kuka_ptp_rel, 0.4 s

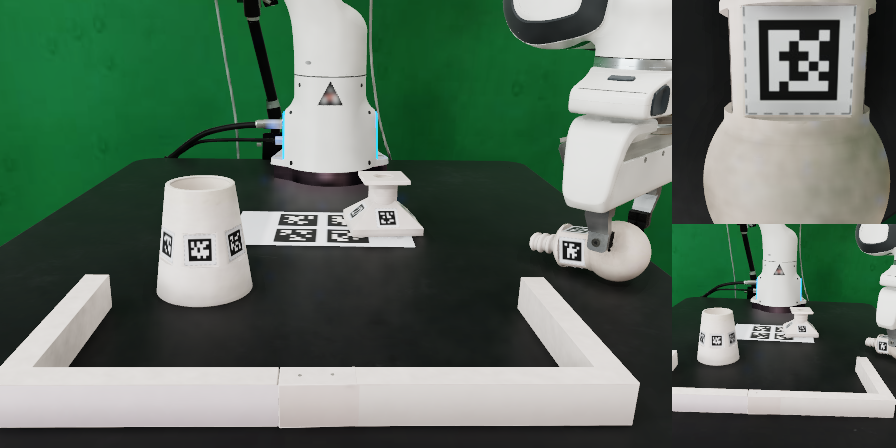R joints 23 27 7 -134 -12 161 41, 429 266 53, 0 0 -100, -68 73 0, 80. Camera 989 -35 231, -95 5 -30, 4 100 2

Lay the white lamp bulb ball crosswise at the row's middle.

PTP_REL {A1 0.52, A2 2.03, A3 -0.68, A4 0.67, A5 -0.53, A6 1.40, A7 0.41}
